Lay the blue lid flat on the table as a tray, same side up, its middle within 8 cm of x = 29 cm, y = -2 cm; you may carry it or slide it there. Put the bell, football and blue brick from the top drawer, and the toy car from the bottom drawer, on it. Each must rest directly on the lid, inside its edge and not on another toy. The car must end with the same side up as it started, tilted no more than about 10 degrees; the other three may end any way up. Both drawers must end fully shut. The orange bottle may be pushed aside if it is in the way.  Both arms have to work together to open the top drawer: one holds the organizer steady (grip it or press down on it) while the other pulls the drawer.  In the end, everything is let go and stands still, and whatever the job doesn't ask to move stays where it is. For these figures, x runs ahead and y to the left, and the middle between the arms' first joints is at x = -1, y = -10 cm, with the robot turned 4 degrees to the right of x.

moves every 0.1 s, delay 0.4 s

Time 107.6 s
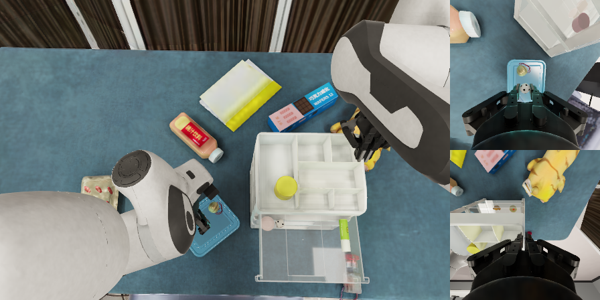C569 R567657305500594465600499498005e555551217 L485706283525597494563479425023e444553230

L502507503
L502505502
L501502502
hold
L500497500
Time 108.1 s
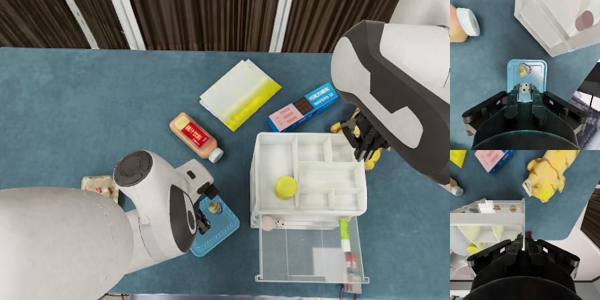C569 R567657305500594465600499498005e555551217 L485708283525597493563479425023e445554232

L499498499
L499498499
L499498499
L499498499
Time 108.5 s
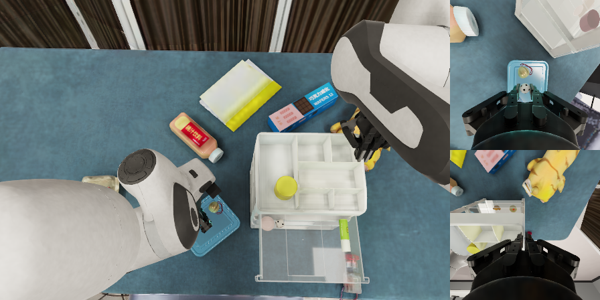C569 R567657305500594465600499498005e555551217 L486709284524597493563478425023e446555234

L499498499
L499498499
L499498499
L499498499500501499514
L499498499500501499513
L499498499500500500513
L500498498500500500507
L500498498
L500498498
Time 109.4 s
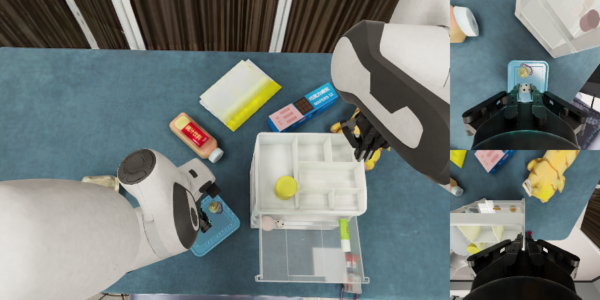C569 R567657305500594465600499498005e555551217 L486709284525597493563479425026e446555234

L500498498
L500498498
L500498498
L500498498
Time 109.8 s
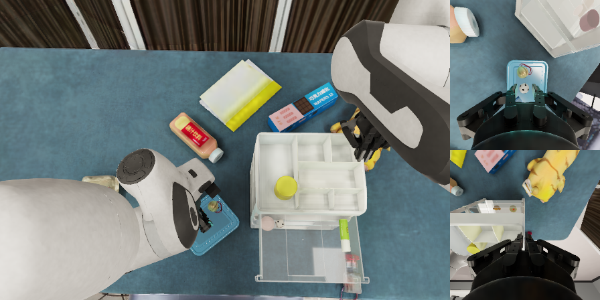C569 R567657305500594465600499498005e555551217 L485709284525597493563479425036e446554233

L500498498
L499492495
L498485493
L492475495
L486467497
L489455499496498501500
L493445500493496503500
L506435497488493506500
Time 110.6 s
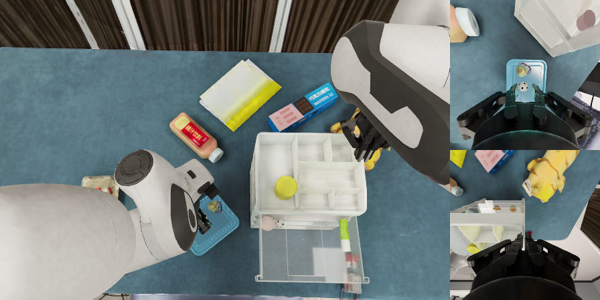C569 R567657305500594465600499498005e555551217 L485707283525597493562479425036e444553230

L516428494486491508500
L528427491486488510500
L536430489487487512500
L545440484490485514500
